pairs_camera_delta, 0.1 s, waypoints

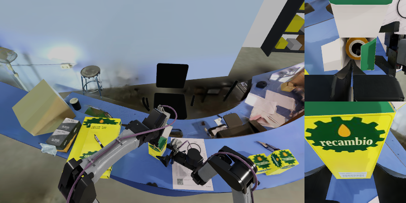R 51 274 879, -85 -34 41, 52 -63 58, 74. L 15 186 791, 29 18 94, 85 40 -34, 0. Camera 885, 1 -66 -75

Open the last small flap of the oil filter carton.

R: position x=+0 y=+1 z=+1 rotation rx=+0.1 ry=-0.1 rz=+0.2 grip=-40 | L: position x=-2 y=+10 z=+3 rotation rx=-0.4 ry=-0.5 rz=+0.1
